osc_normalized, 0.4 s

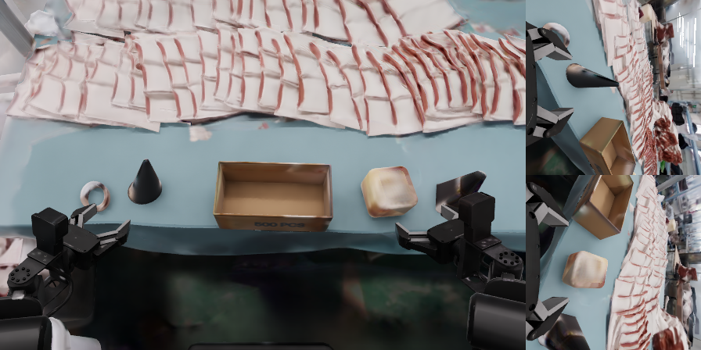R 383 -331 147, 73 30 -61, 36 -93 -3, 107. L 379 321 138, 79 -33 -51, -40 -92 -3, 79. Camera 145 -1 853, 42 0 -91, 0 -100 1

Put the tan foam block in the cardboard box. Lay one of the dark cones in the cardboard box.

[0.300, 0.041, -0.032, -0.028, 0.250, 0.044, -1.00, 0.173, 0.013, -0.023, -0.045, -0.175, -0.263, -0.46]
